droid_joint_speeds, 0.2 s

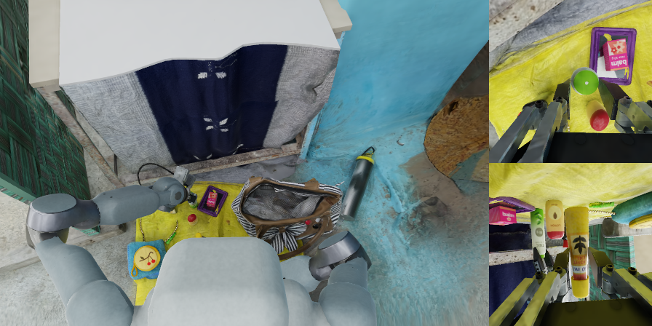R joints -29 73 -94 70 -135 -37 -42, 320 122 101, 63 72 -29, -76 65 -1, 23. L joints -1 -50 80 -83 -105 26 -29, 487 168 114, 29 -11 -95, -35 -94 0, 33. Camera -2 -21 1483, 42 -1 -91, -1 -100 1

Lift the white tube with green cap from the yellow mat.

[-0.01, 0.01, 0.00, -0.01, -0.01, 0.00, 0.00, 1.00, -0.01, 0.00, 0.02, 0.00, -0.01, -0.01, 0.00, 0.84]
